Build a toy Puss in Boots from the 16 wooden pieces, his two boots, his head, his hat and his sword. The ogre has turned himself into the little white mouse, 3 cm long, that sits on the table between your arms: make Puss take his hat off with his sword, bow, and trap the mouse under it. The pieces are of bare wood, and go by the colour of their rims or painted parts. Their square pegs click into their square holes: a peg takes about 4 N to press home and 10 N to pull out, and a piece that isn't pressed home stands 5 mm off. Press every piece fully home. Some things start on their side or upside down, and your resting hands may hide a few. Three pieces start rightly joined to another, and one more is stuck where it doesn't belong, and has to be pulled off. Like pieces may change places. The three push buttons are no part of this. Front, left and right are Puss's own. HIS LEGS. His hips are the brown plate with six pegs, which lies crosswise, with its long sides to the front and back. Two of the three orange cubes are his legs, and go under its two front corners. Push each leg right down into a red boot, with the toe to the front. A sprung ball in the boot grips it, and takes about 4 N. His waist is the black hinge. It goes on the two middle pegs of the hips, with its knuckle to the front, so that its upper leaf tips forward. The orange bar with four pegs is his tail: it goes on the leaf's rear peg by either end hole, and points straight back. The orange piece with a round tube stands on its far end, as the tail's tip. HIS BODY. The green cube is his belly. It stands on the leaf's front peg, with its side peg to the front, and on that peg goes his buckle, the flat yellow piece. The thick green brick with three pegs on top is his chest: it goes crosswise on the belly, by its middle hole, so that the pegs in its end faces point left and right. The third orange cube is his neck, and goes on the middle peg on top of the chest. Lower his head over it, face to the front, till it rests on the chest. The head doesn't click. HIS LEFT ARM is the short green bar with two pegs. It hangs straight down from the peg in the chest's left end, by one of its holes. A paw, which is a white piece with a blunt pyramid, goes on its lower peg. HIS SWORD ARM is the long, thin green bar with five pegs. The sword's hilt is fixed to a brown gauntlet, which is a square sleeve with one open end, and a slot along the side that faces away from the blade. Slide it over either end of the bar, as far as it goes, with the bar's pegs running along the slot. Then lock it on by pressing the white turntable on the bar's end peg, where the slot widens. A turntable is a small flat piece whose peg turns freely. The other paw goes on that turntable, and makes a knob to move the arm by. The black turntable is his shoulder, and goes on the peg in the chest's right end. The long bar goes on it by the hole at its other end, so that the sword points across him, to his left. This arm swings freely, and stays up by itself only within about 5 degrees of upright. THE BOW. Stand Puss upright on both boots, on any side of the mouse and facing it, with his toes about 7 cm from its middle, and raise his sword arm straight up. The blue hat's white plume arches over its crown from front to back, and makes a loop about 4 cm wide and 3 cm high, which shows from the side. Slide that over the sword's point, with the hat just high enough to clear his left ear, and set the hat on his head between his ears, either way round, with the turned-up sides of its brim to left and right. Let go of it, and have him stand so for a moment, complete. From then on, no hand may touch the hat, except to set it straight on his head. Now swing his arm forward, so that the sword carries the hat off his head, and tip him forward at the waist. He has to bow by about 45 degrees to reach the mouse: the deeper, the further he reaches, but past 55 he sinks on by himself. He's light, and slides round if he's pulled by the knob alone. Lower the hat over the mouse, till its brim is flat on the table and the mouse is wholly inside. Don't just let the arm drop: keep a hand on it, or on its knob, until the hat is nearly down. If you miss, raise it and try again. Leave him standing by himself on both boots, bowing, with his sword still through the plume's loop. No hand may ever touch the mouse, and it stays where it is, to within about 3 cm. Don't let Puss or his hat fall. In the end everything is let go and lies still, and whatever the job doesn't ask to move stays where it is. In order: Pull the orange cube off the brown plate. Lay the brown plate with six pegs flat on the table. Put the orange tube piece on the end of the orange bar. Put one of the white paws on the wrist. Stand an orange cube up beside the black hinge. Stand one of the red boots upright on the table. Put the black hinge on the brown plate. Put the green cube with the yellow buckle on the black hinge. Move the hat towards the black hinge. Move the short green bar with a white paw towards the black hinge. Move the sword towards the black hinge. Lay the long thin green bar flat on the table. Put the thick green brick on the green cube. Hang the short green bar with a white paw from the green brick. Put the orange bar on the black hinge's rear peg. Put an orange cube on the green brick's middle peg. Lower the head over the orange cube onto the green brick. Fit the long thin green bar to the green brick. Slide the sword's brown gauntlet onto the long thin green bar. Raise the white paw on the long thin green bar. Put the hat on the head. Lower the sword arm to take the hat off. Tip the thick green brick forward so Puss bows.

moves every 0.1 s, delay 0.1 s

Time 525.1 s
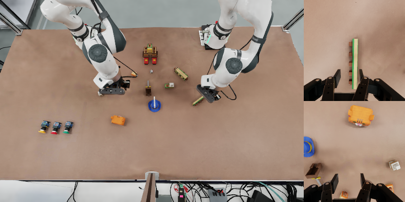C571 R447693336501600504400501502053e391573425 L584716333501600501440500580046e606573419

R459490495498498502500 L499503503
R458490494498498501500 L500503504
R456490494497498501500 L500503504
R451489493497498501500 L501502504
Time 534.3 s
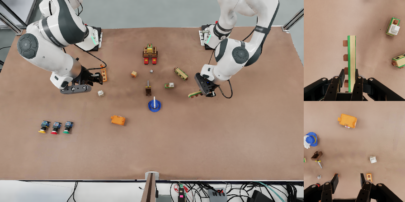C571 R428662334518597518402520493053e376567430 L570699335485599497472498596027e613567429

R563456506510494487500 L451442510494524515490
R563458504509494487500 L449443509493524515490
R564459503509494487500 L447443508492524515490
R564459503509494487500 L445442508491524515490
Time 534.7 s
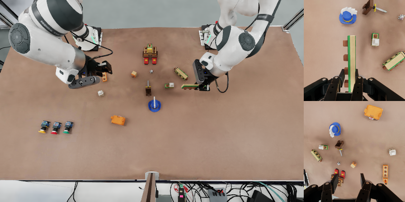C571 R446646339530591529407534490053e379568428 L557683336473596496495503600027e617565436

R564458503510494486500 L444443508491523515490
R564458503510494486500 L443443508490523515490
R564459502510495485500 L443443508489523515490
R564460502510496485500 L443444508489523515490
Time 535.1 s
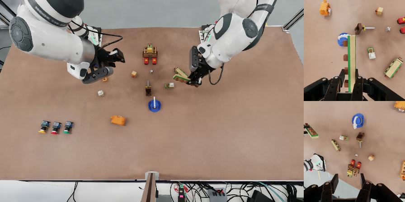C571 R465631344541582540414549487053e385572422 L542668338461592493517514597027e619564441

R558469502510496485500 L447448508489521514490
R552477503511497485500 L452453507490519513490
R544484502510498486500 L458459506491516511490
R528493497508500491500 L459461506490516511490
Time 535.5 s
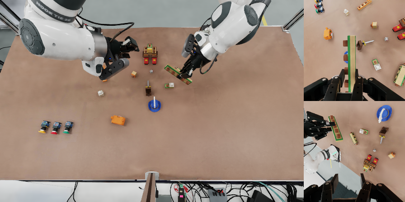C571 R482622348550571550423563487053e389576417 L529656339451587492534527590027e619563443

R515497494505501495500 L458460506490516511490
R507499492503501497500 L461463506490515511490
R504498492502502498500 L460462505489515512490
R503498492502502498500 L459462505488515512490
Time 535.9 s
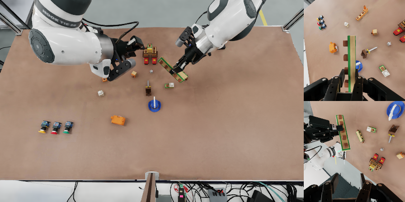C571 R485621348551568552425565488053e391578415 L519647341444582492544538581027e619563443

R503499493502502498500 L463466503489513511490
R503500493502502499500 L465469502489512511490
R503502495 L467473501489511510490
R503502497 L470476499490510509490
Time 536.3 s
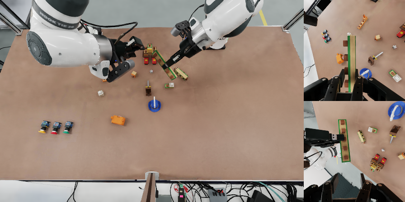C571 R485621347553566553426567490053e391579414 L510640343437577492551549570027e618563443

R502501500 L472480499491508509490
L477484497493505508490
R500498501 L478488496493505507490
R499498501 L480490496493505507490
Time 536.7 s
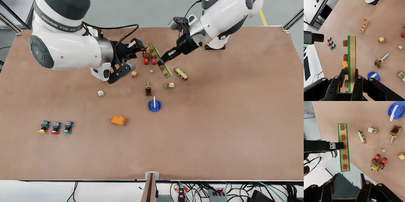C571 R486621346553566553426567491053e391580413 L506636343433574491554556563027e618563444

L479491495493506507490
L479492495493506507490
L478492494493505507490
L478492493493505507490
